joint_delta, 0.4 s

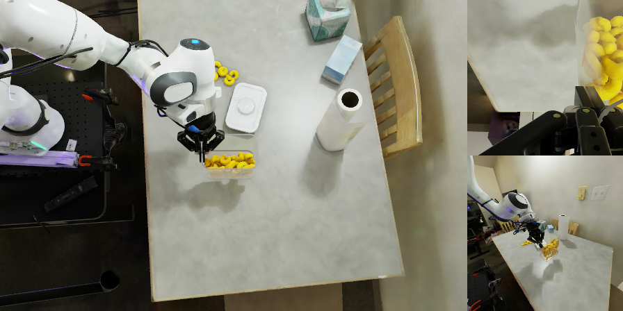R joints -5 10 -4 -130 -48 131 118, 503 -182 174, -5 -56 -83, 100 -6 -2, 3. Camera 561 -501 1379, 2 25 -97, 99 -10 0

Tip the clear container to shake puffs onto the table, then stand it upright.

R497542499504482555514497
